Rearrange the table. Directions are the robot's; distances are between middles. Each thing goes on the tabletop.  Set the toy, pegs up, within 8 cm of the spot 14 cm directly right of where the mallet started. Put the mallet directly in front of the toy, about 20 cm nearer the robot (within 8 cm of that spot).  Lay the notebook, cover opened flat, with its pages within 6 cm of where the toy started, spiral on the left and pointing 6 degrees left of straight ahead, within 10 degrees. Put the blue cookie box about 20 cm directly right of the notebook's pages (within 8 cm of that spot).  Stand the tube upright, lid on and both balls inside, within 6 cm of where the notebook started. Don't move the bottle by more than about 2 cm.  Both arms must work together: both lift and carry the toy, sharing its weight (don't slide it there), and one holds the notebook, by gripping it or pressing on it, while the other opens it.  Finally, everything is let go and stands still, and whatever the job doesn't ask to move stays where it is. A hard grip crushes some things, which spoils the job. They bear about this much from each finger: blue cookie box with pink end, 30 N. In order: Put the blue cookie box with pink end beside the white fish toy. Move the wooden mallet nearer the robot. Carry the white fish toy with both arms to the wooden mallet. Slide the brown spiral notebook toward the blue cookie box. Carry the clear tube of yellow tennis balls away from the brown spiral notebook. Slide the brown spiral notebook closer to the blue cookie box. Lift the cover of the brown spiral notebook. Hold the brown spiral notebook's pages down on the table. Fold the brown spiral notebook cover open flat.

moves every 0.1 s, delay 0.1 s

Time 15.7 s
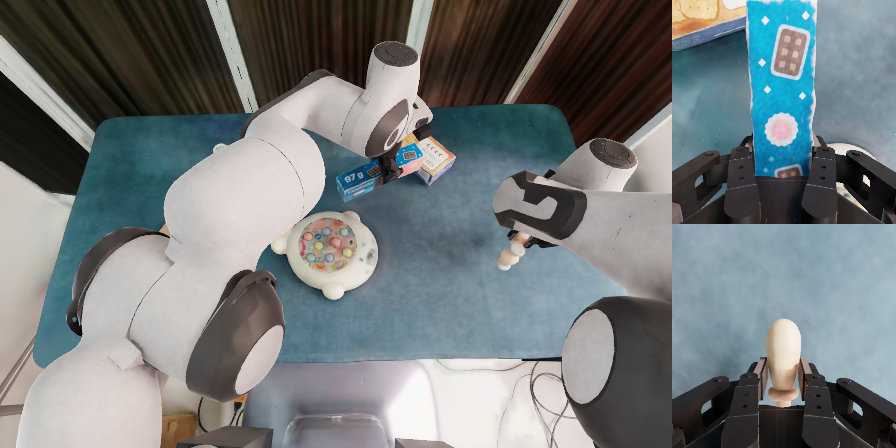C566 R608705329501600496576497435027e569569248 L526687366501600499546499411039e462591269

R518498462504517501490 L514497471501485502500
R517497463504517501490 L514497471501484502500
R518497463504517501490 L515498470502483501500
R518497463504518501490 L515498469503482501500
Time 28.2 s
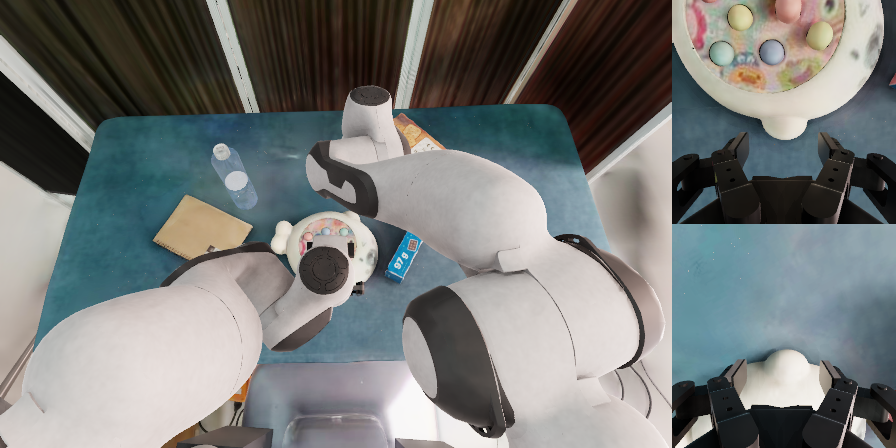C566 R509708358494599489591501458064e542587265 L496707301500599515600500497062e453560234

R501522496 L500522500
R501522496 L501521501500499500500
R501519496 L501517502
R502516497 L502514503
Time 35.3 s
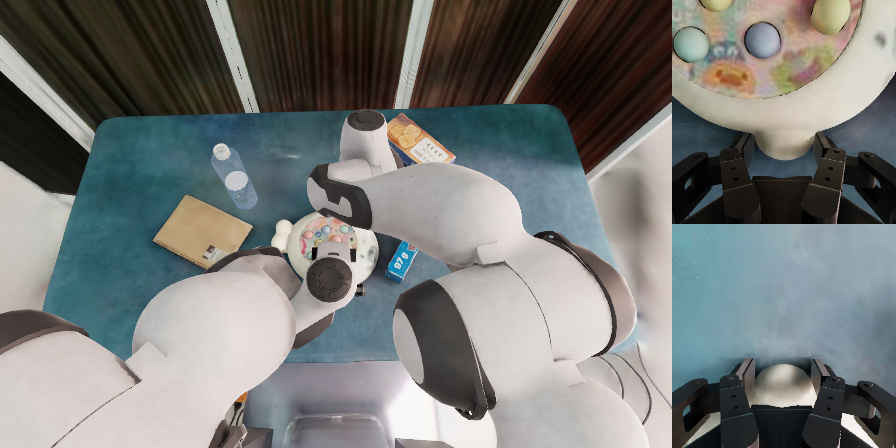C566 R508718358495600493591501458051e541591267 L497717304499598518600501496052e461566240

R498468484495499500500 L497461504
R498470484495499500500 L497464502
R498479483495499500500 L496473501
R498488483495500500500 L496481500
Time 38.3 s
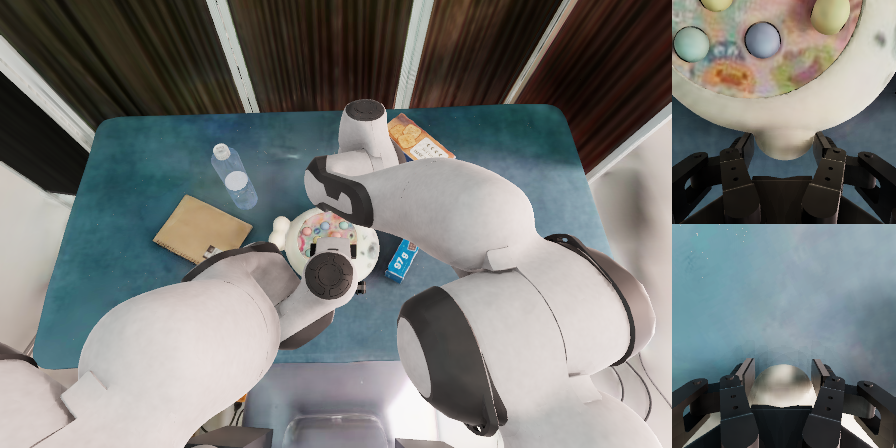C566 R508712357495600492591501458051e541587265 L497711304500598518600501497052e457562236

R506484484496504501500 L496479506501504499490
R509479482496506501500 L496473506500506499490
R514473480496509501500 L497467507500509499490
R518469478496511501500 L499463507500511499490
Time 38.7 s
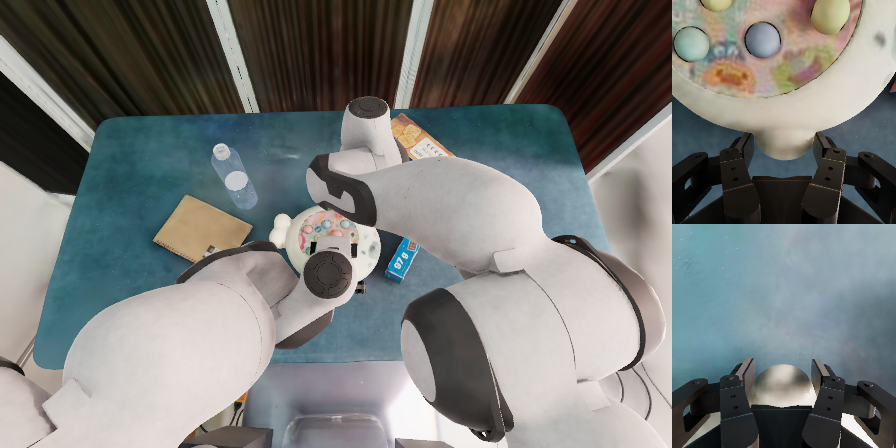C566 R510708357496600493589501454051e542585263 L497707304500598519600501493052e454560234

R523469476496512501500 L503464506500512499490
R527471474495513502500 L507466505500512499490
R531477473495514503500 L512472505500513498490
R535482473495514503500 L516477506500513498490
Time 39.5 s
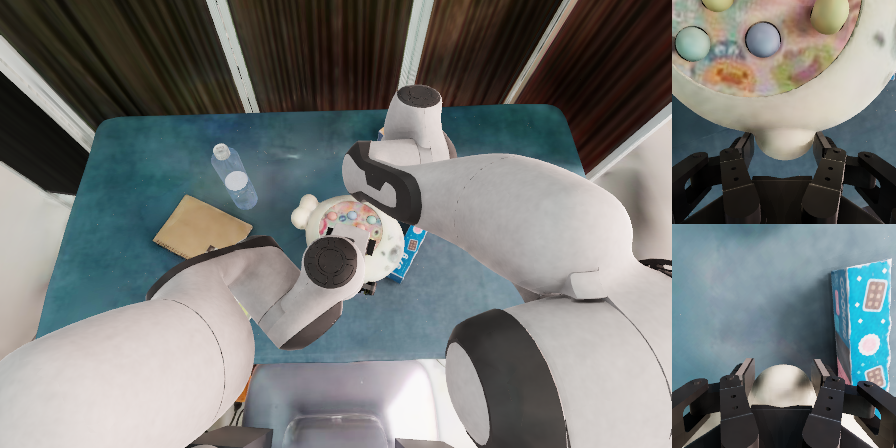C566 R532698351495600492575499434051e549575255 L505696303506598518594501466052e449557228

R534497484499512503500 L526496516500509499490
R529497486499511503500 L523498517500508500490
R534497486500512503500 L527501518499509500490
R537497485500512503500 L530503518499510500490
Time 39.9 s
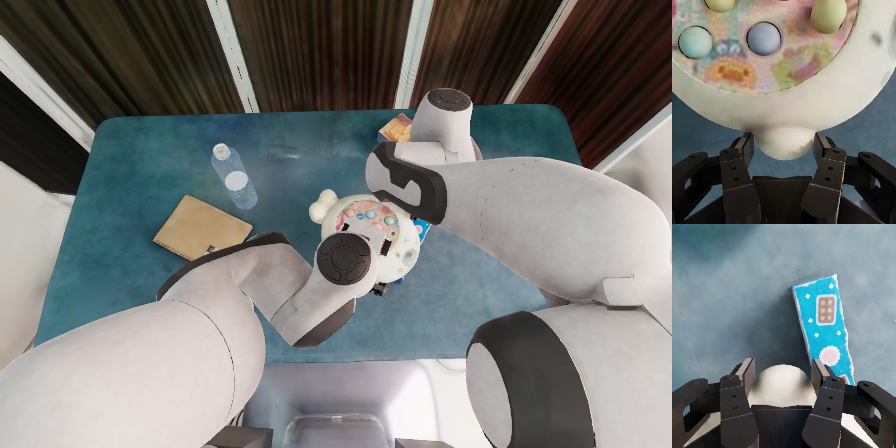C566 R542698349494599492568498427051e552573254 L510694304507598518590501457052e450557229

R532496486500511503500 L527504518499509499490
R535496486500512503500 L530504518499509499490
R536495485500513503500 L532504519499510499490
R530495487500511503500 L529504518499508499490
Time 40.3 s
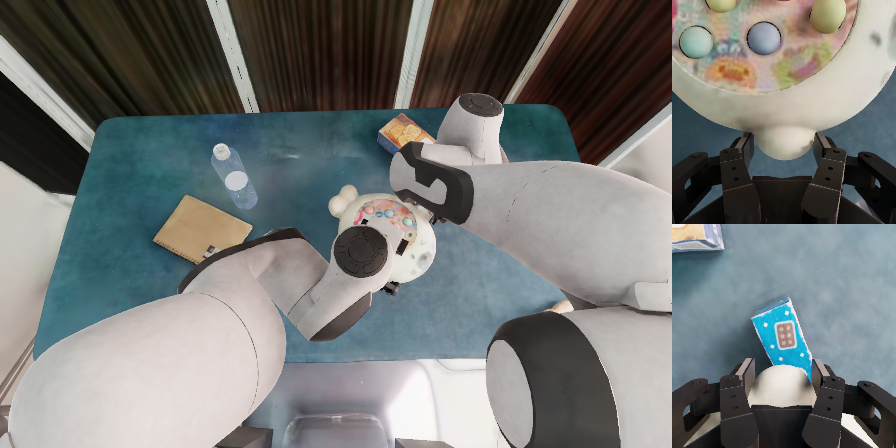C566 R554699347493599492559498419051e555571252 L517694306509598517585501447052e453559231

R533495486501512503500 L532504519499509499490
R536495486501513503500 L535504519499510499490
R530495487501511503500 L531504518498508499490
R533495487501511503500 L536504518498508499490
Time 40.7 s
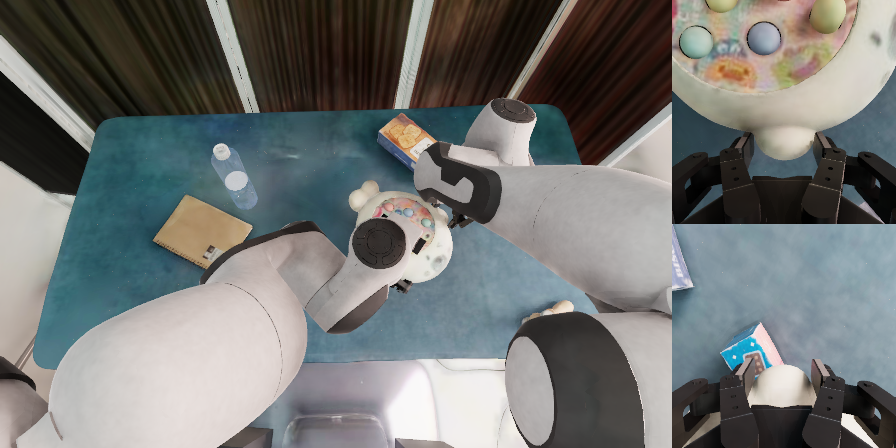C566 R565698345492600494550498413051e559570251 L525694308510598516578502438052e456561233

R536495487500512503500 L539505519498508498490
R530495488500510503500 L535505518498507498490
R534495488501510503500 L539506518498507498490
R536495488501511503500 L541505519498508498490
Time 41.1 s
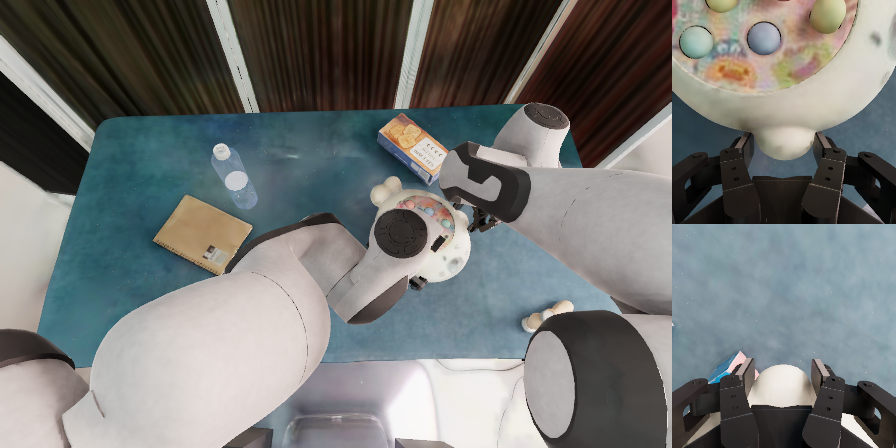C566 R577698343492600494541498409051e562570250 L533694311511598515572502430052e460563236

R530495490501509503500 L537505517498506498490
R533495490501509503500 L541505518498506498490
R536495491501509503500 L545506518498506498490
R531495492501508503500 L541506517498505498490
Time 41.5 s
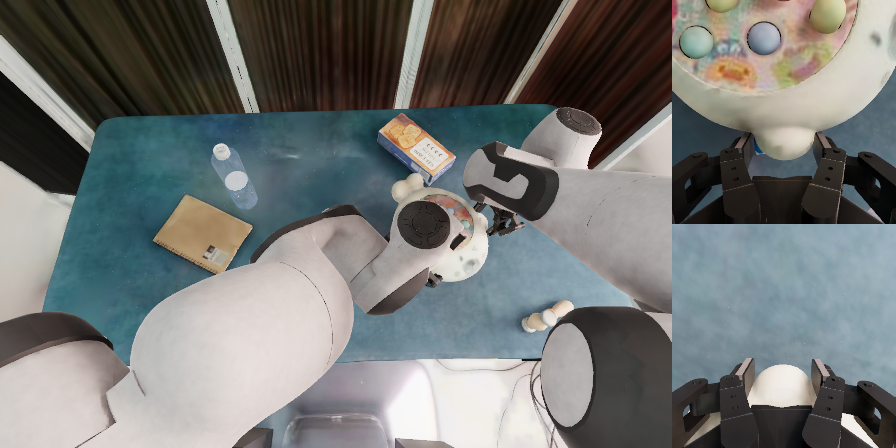C566 R588698341492600495533498405051e565570249 L541693313512598514565503424052e464566239

R534495493501507503500 L545506517498505498490
R537495494501507504500 L548507518498504498490
R531496496501506504500 L544507518498503498490
R535497497500505504500 L548508518498503498490
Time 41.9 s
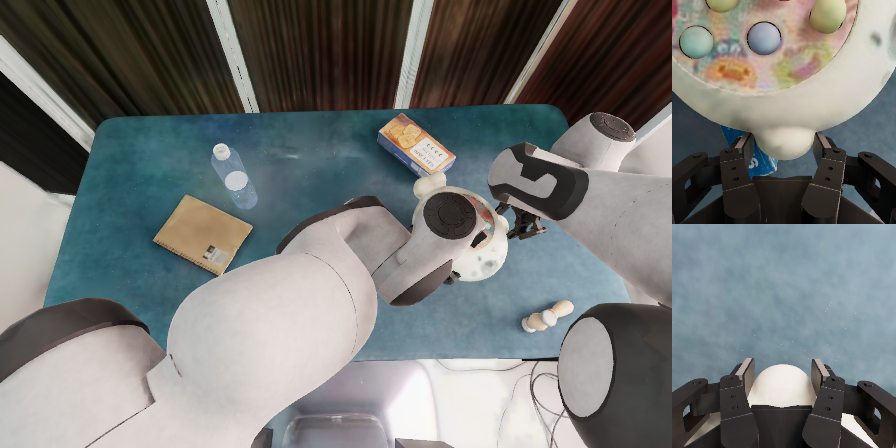C566 R600698339492600497524499403051e568570249 L551693314513598513559502419052e468570242

R538498498500504504500 L551509518498503498490
R531500501500502504500 L548509515498503498490
R532500503500502505500 L555509512499505497494
R533501505500503505500 L559509509499505497495
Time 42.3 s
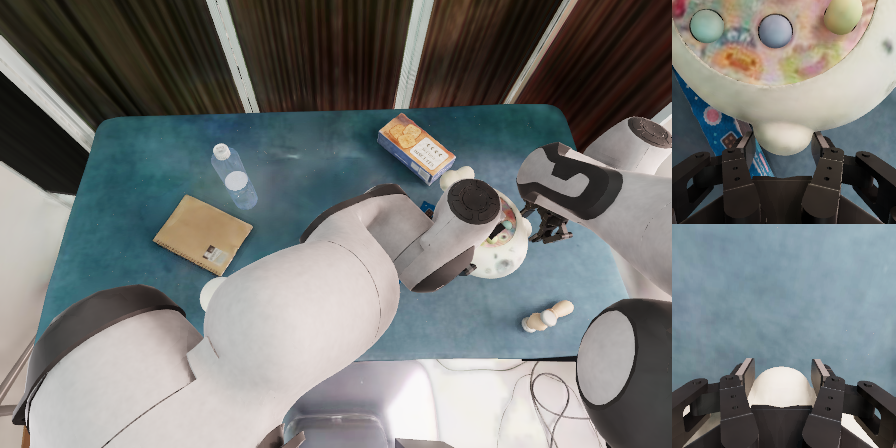C566 R612697336493600498518499402051e572570249 L559693319513598512557502418050e472575246

R527501506500502505500 L554508508499505498495
R531501506500502505500 L558508508499505498490
R534500506500502505500 L560508509499506498490
R527500507500502506500 L554508509499506498490
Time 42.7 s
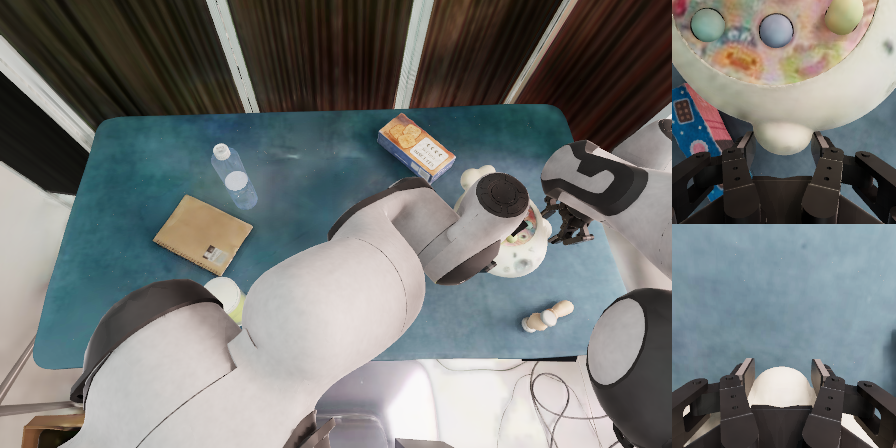C566 R624697336493600498513499401051e576573250 L570693320514598511554502416050e477581248

R530502507501502506500 L556510509499506497490
R531504508501502506500 L557512510499506497490
R530508508501502505500 L556516509499506497490
R530511508501502505500 L554520508499506497490
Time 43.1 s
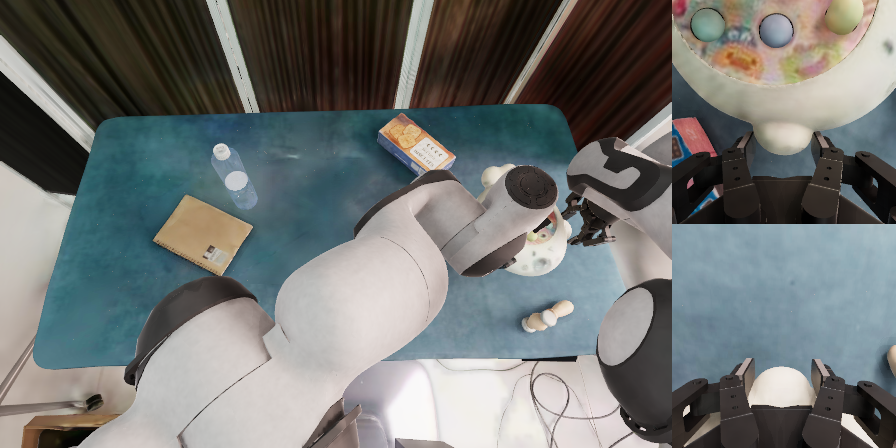C566 R635698335492600498508499400051e580576252 L581693322514599510549502413050e483589251

R525517508501501505500 L549525506499505497490
R521521509501500505500 L544529505499504497490
R515526510501499505500 L537534504499503498490
R511529511501499505500 L533538503499503498490
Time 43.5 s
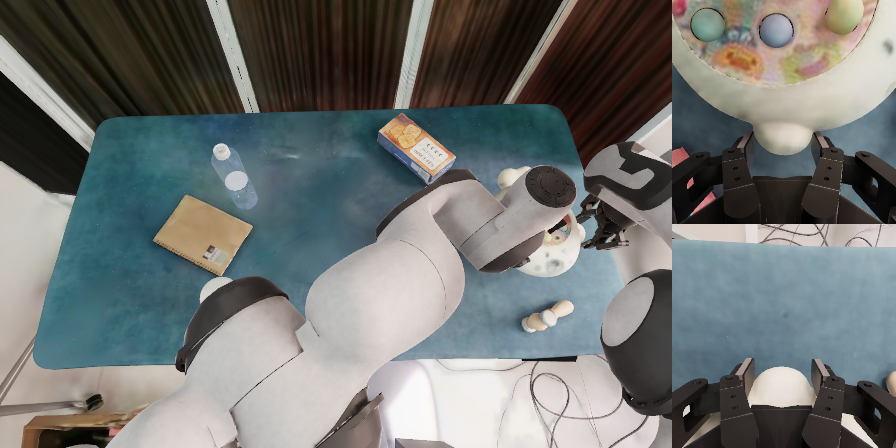C566 R644703334492600498504498400051e584581255 L589699324514599509546502411050e488598253

R507531511502499505500 L527539503499502498490
R504531512503498505500 L523539502499502498490
R500527513503498504500 L520535501
R499522513503498504500 L517530500499501498490
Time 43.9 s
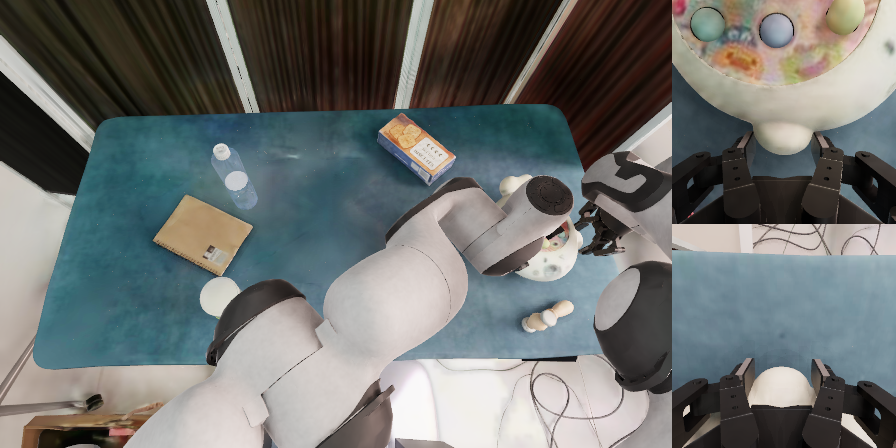C566 R647713334491600497503497400051e587587258 L591709324513599508544502410049e491607255

R497516514504498504500 L516524500
R497512514504498504500 L516520500
R497510514504497504500 L516517500
R497509514504497504500 L516517500
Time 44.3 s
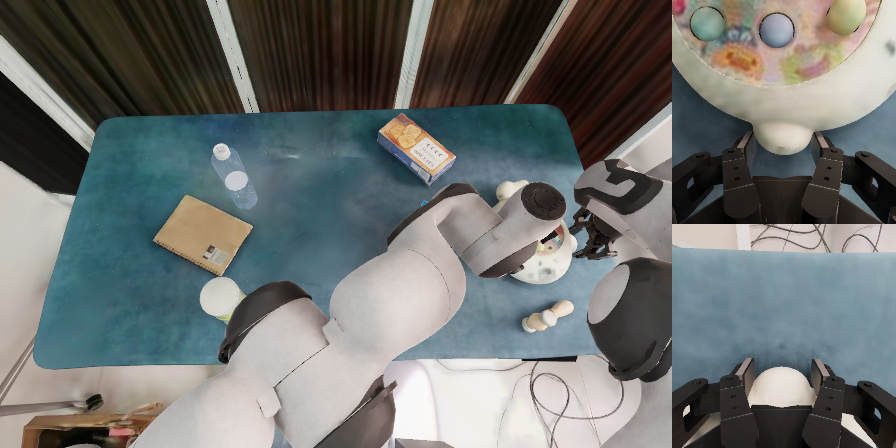C566 R647718334491600496503496400051e588590260 L592713325512599508544501410049e492611255

R498506514504497504522 L514516499499501498523
R499503514504498504522 L513515498499501498523
R501501513504498504521 L512512497499501498523
R504501514504498503510 L508510494499501499512
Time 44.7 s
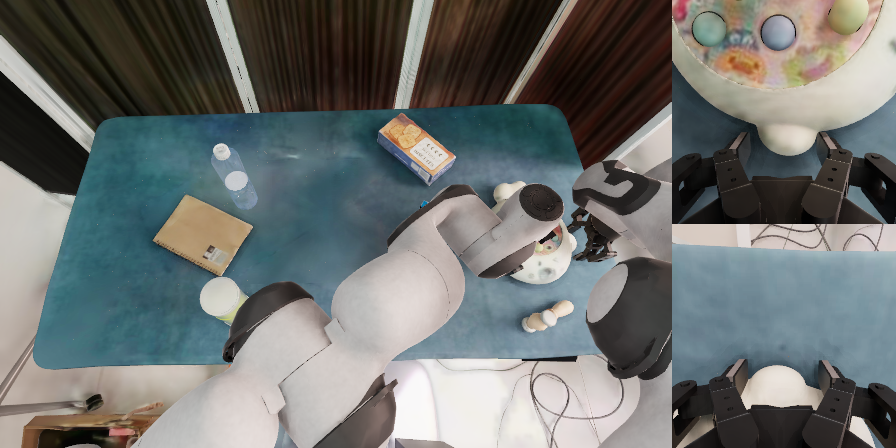C566 R646719334490599496504496400072e589590260 L592715326513599508545502411071e493613256

R507499514504498503500 L506509492
R509498514505499503500 L502509490
R510496514505499503500 L501507489
R511494515505499502500 L499505488
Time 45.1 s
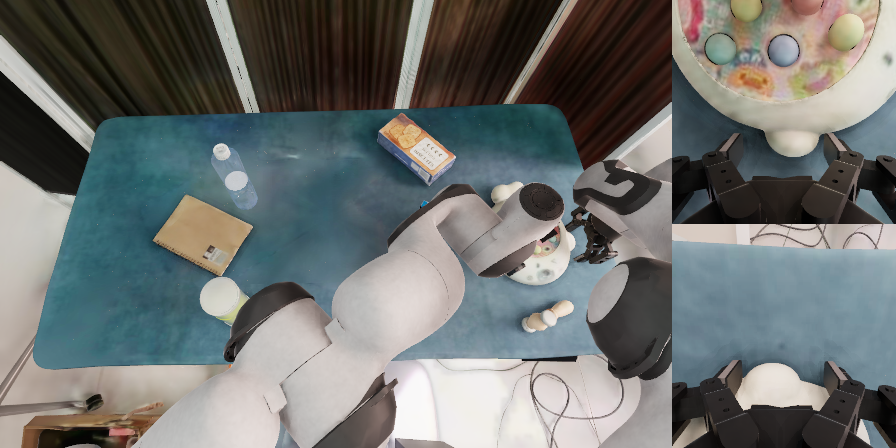C566 R646718334490599496504496400072e589590260 L593714326514599509545502411072e493613256

R510486515504499502500 L499497488
R508479515504499502500 L498490488
R507468515504499502500 L498479487
R507459513504499502500 L496472486497501501500
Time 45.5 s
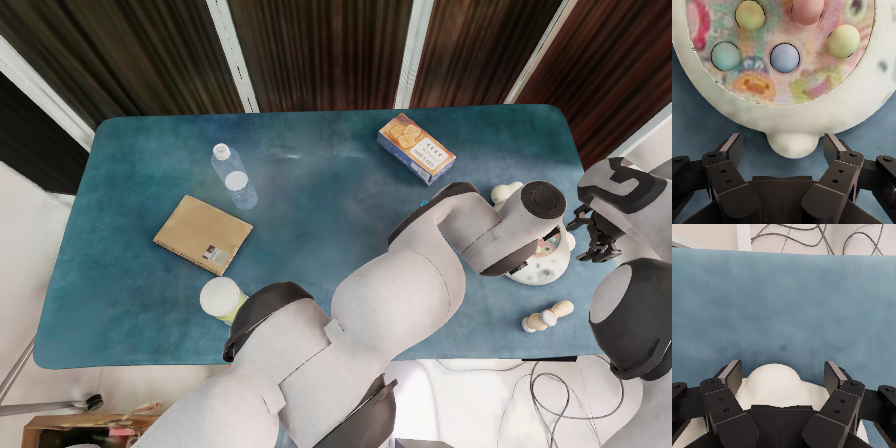C566 R647716334489599496504496400072e589589259 L594711327515598510545502411072e492611256

R507453511504499501500 L494469484496501502500
R507451509504499501500 L492468483496501503500
R507463508504499500500 L491481482495501503500
R506476507503499500500 L491494481495501503500
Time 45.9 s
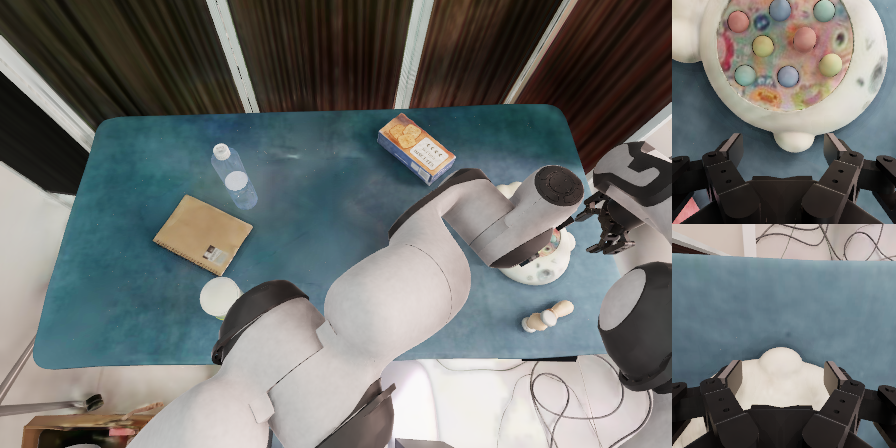C566 R647704336488599498504498400072e588585257 L595699328516598511545503411072e491607255

R506489505 L492506481495501502500
R505496504 L492513481495501502500
R505498504 L493514482495501502500
R506497505 L494512483495501502500
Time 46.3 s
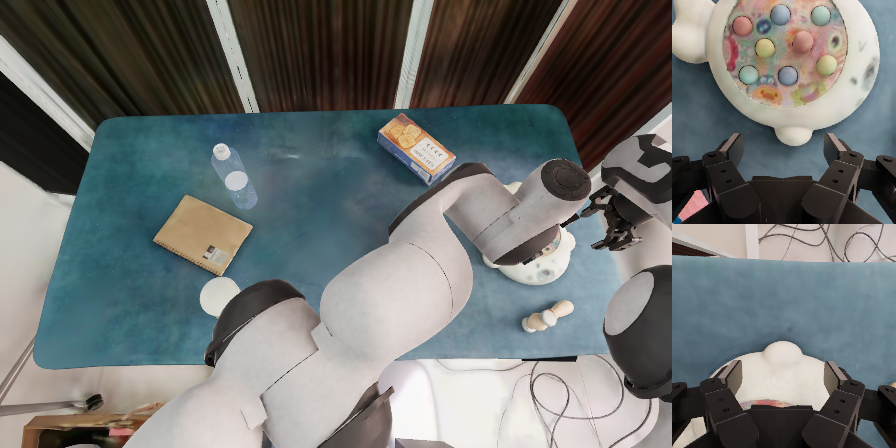C566 R647702336488599498504498400072e587584256 L594698327515598511545503411072e491605254

R506496506 L495510484496501501500
R506496506 L496509484496501501500
R506496506 L496509484496501501500
R506496506 L496509484496501501500
R506496506 L496509484496501501500
R506496506 L496509484496501501500
R506496505 L497508485496501501500
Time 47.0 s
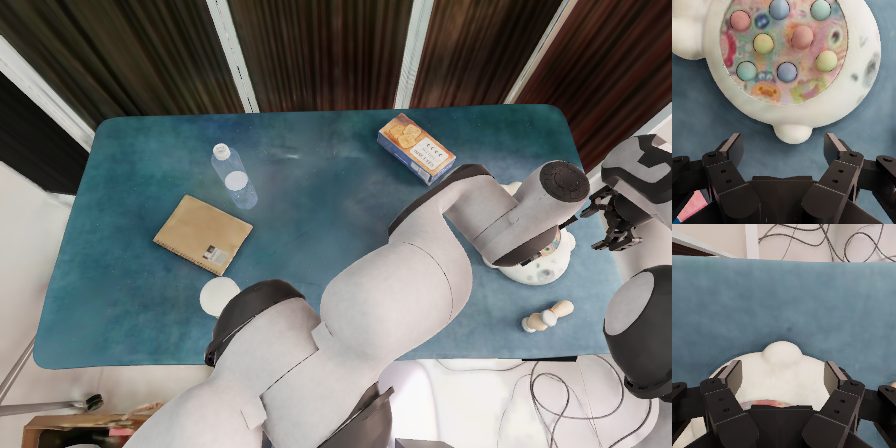C566 R648702336488599498505499400072e587584256 L593699326514599510544503410072e491604254

R504498504 L498504488497501500500
R502500503 L500501492
R500501502 L500499496
R499502502 L501498497
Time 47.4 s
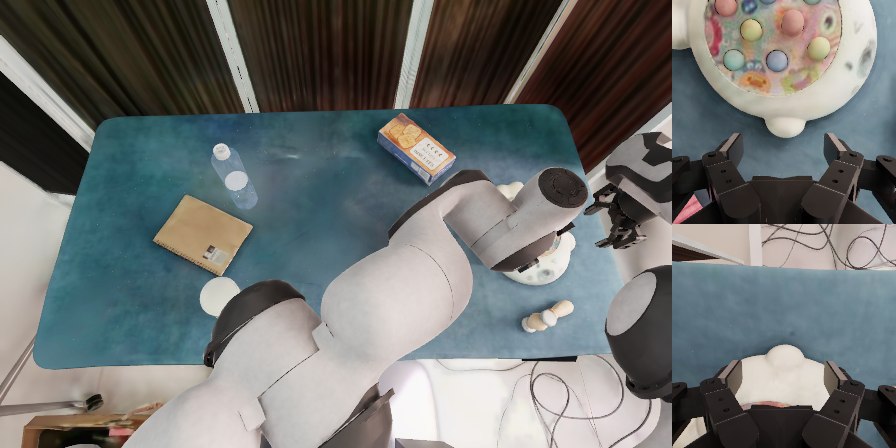C566 R649701337488599499505500400072e588584256 L593700324513599508544502410072e490604254

R499502502 L501499498
R499502502 L502499498
R499502502 L502500498
R499502502 L502500498
R499502502 L502500498
R499502502 L502500498
R499502502 L502500499
R499502502
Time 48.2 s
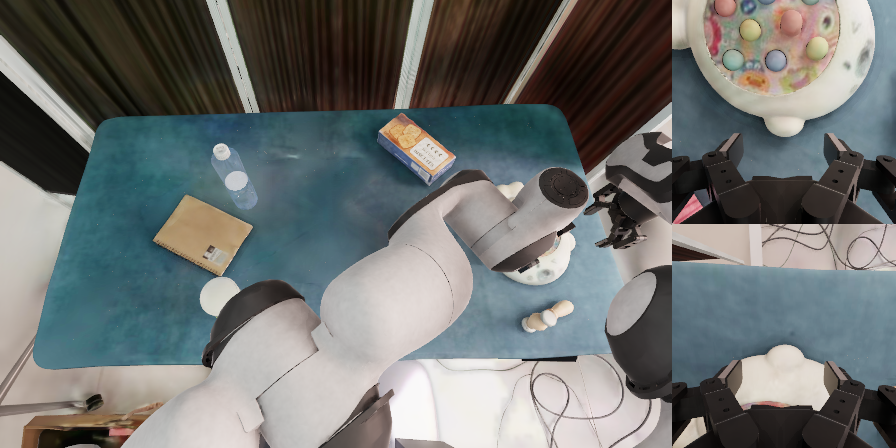C566 R649701337488599499505500400072e588584256 L593700323513599508544501410072e490603254

R499502502
R500502502
R500502501
hold
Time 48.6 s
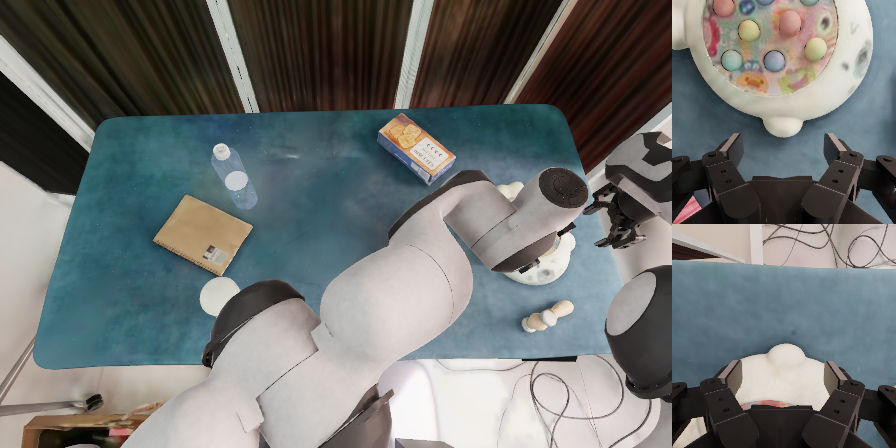C566 R649701337488599499505500400072e588584256 L593700323514599508544501410072e490603254

hold
hold
hold
hold
L497491499500501500508
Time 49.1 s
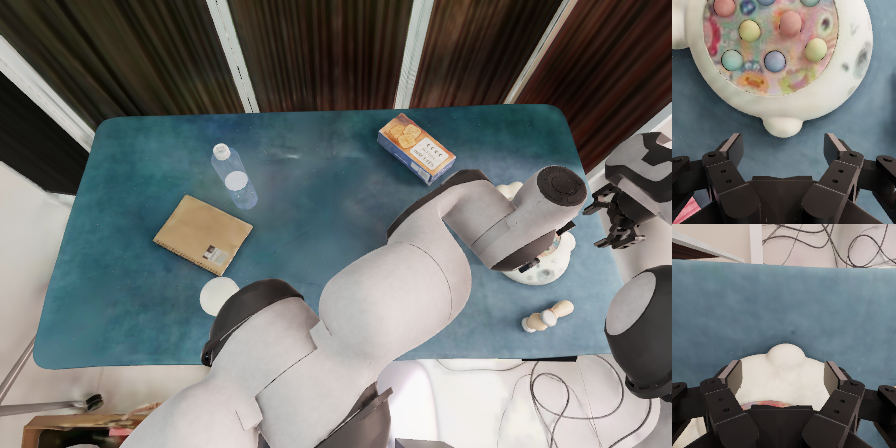C566 R648701337488599499505500400072e588584256 L593700323514599507544500410072e490603254

L495482499500501500508
L483477498500502501507
L471475497500503501500
L458481494499504502500
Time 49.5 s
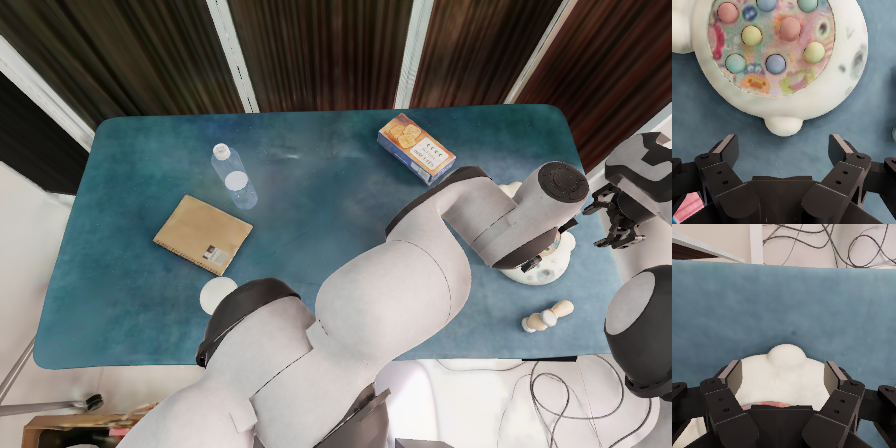C566 R649701337488599499505500400072e588584256 L591696324515599507542500409080e488599254

L448488492499505502500
L445494491500505502500
L443497490500505502500
L443498489500505502500
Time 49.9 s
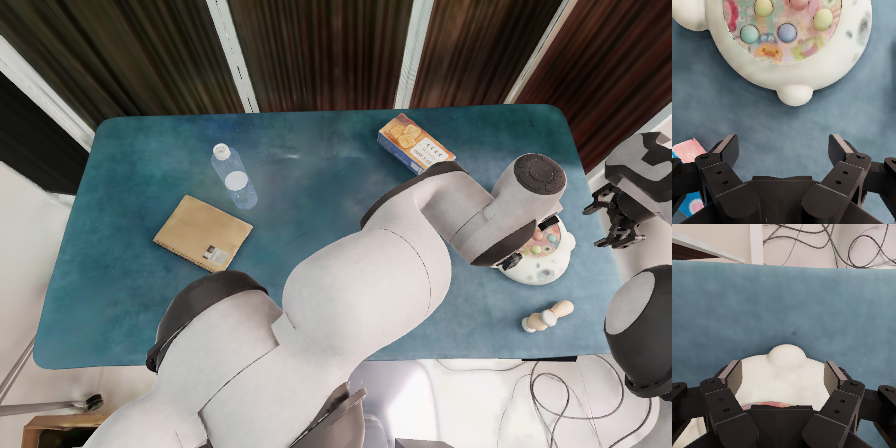C566 R649701337488599499505500400072e588584256 L578693323514599506538501407080e481588252

L444497489500505502500
L457496490500504502500
L458496492500504502500
L457496493500505501500
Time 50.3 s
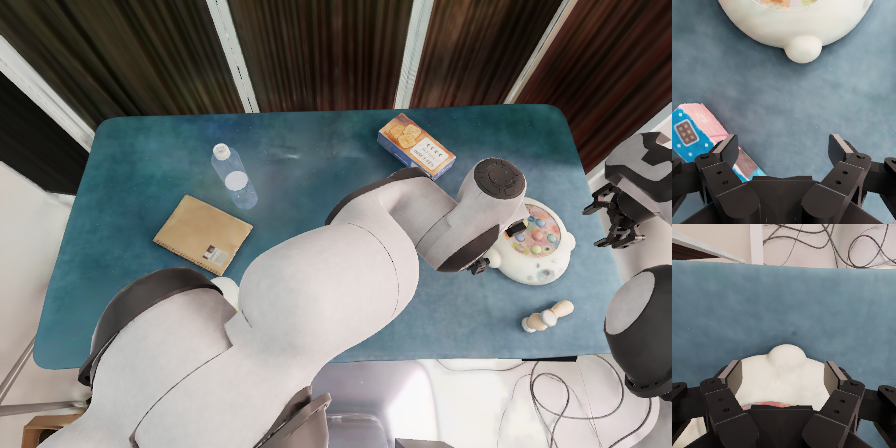C566 R649701337488599499505500400072e588584256 L564693321512599506533501406080e474580251

L453496494500505501500
L461497496500504500500
L459496496500504501500
L458495496500505501500
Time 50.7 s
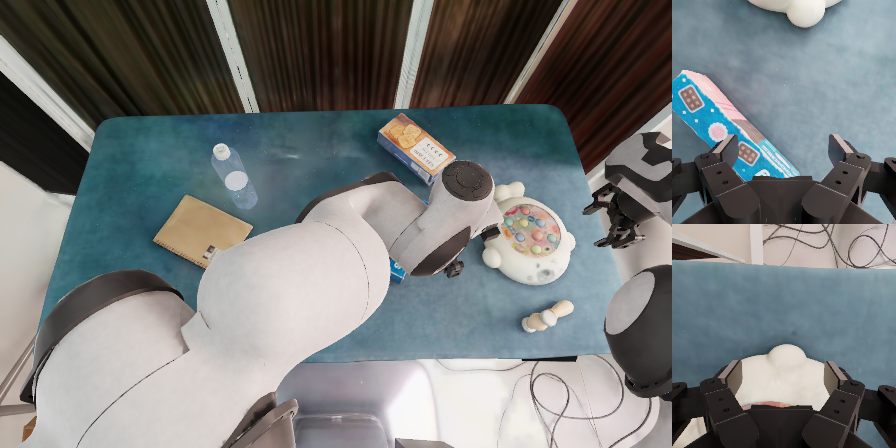C566 R649701337488599499505500400072e588584256 L552694320511599505529501404080e468574249

L454495496500505501500
L463495497501504500500
L461495498501504500500
L459495498501504500500
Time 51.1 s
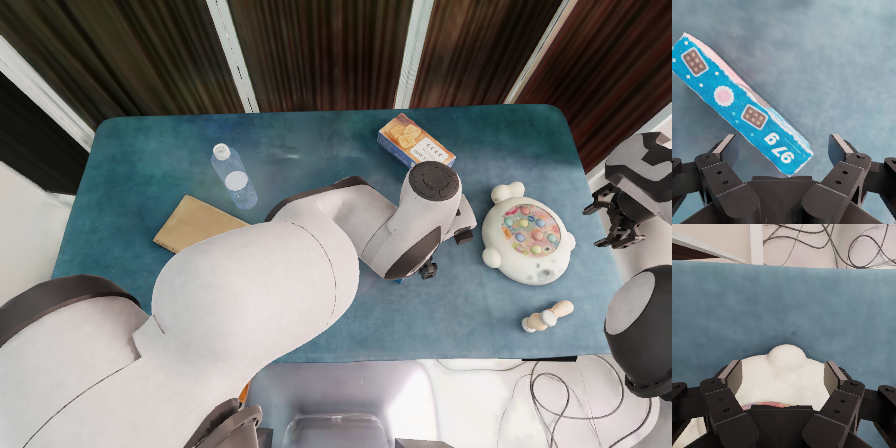C566 R649701337488599499505500400072e588584256 L540694319511599504524502403080e462570247

L455495499500505501500
L464495499500504501500
L462494500501504501500
L462494501501504500500
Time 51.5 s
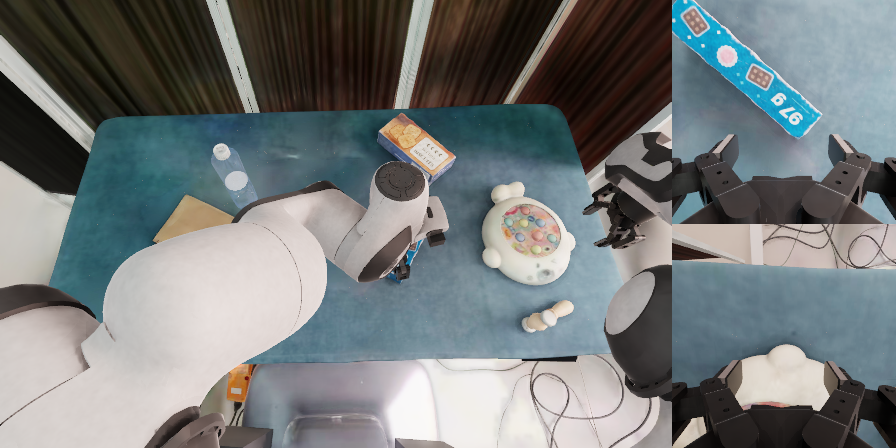C566 R649701337488599499505500400072e588584256 L528694319509600504519502402080e457566244

L457495501501505500500
L465495501500504500500
L463495502501504500500
L462494502501504500500
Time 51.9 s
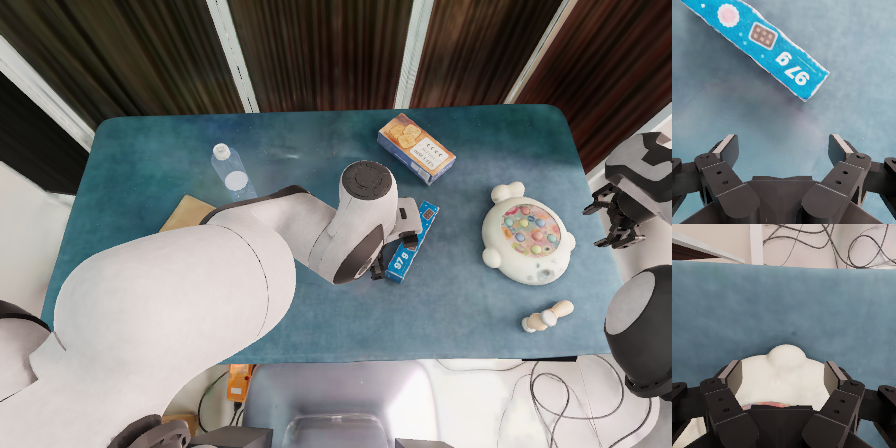C566 R649701337488599499505500400072e588584256 L516694319509600503514502401080e452563242

L457494503501505500500
L466494502501504500500
L463494504501504501500
L462494505501504501500
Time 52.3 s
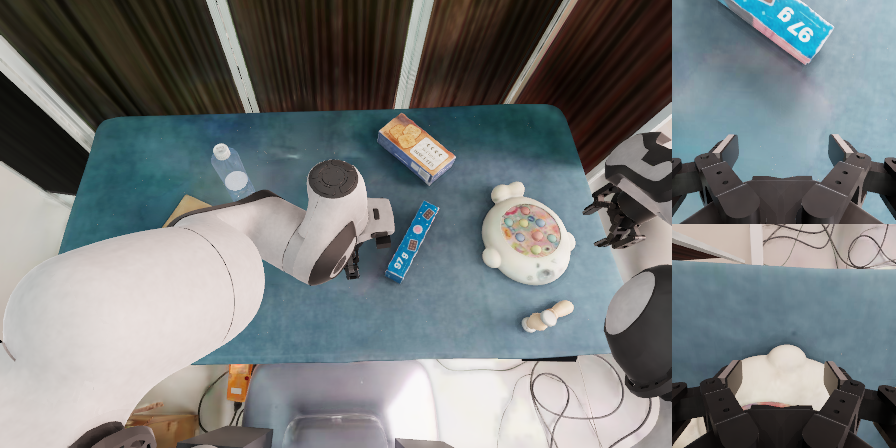C566 R649701337488599499505500400072e588584256 L504694320508600503509502400080e448561240

L457494506501505501500
L465495506501504500500
L463495507501504500500
L461494508501504501500
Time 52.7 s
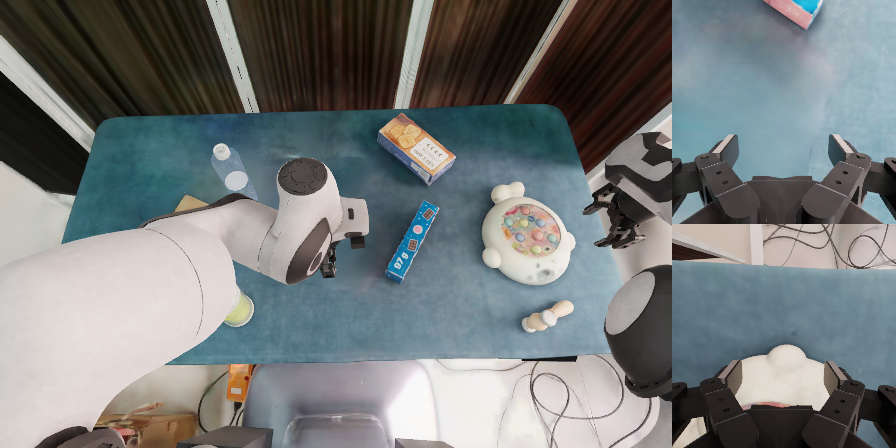C566 R649701337488599499505500400072e588584256 L493694320508600502504502400080e445559238

L456494509501505501500
L465494508501504501500
L463494509501504501500
L462494509500504501500
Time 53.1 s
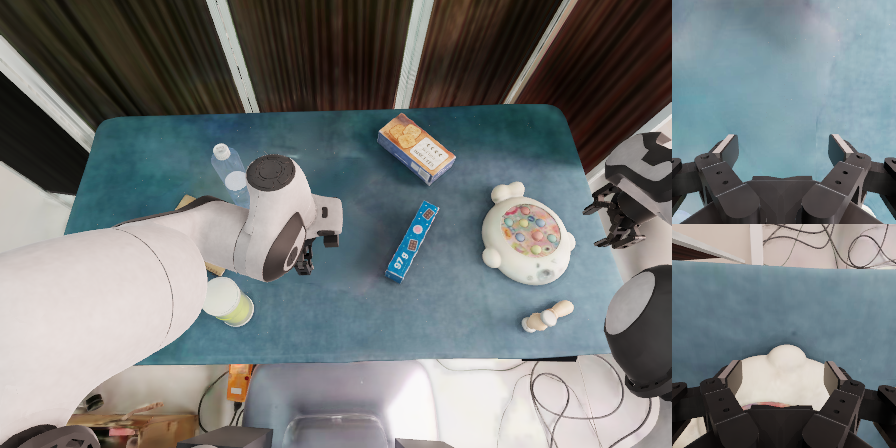C566 R649701337488599499505500400072e588584256 L481694322507600502499502400080e442558237

L457494511500505501500
L465494509500504500500
L463494509500504501500
L462494509500504501500
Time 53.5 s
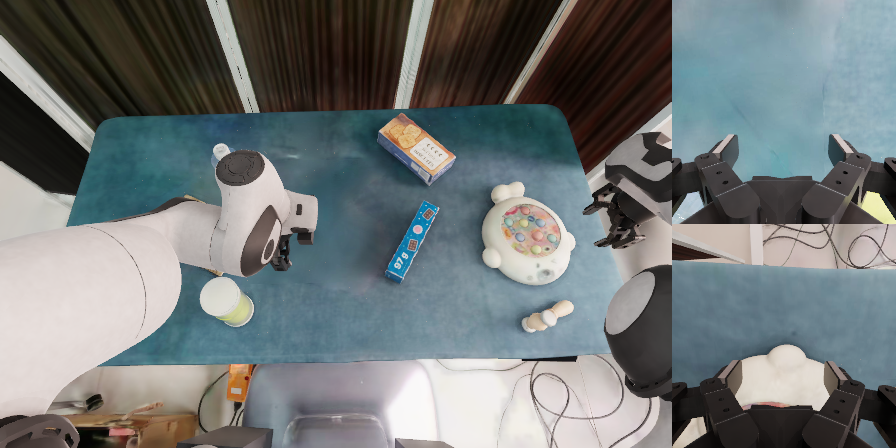C566 R649701337488599499505500400072e588584256 L470694324506600502495503400080e439558236

L457494511500505501500
L465494509499504501500
L463494510499504501500
L462494511499504501500
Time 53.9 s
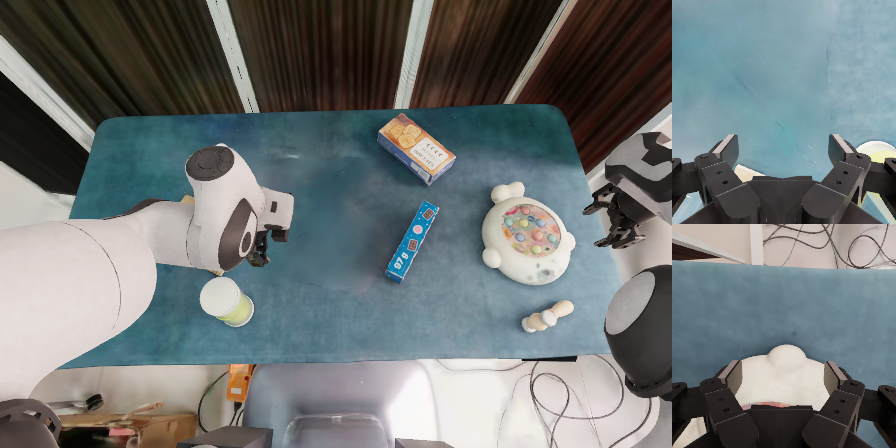C566 R649701337488599499505500400072e588584256 L458694327506600502490503401080e436558237

L458494513499505501500
L466493512499504501500
L464493514499504501500
L463493517499504501500
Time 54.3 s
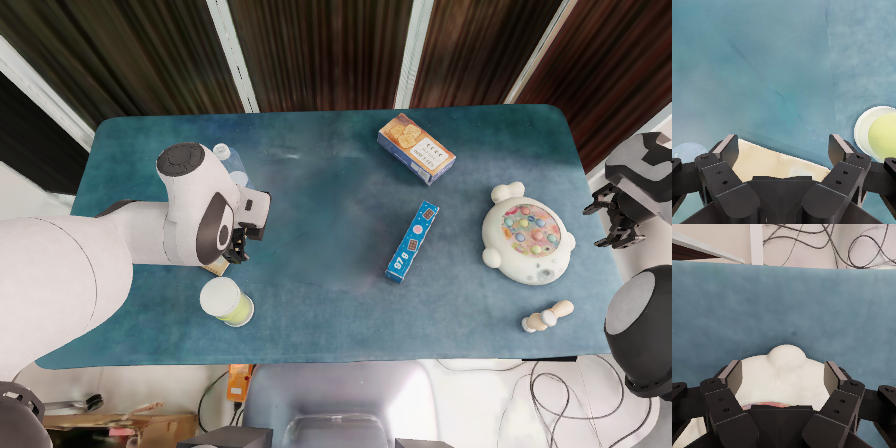C566 R649701337488599499505500400072e588584256 L447694328505600502485503401080e434558237

L459493520499505501500
L467493519499504501500
L465495521499504501500
L463497523498505501500
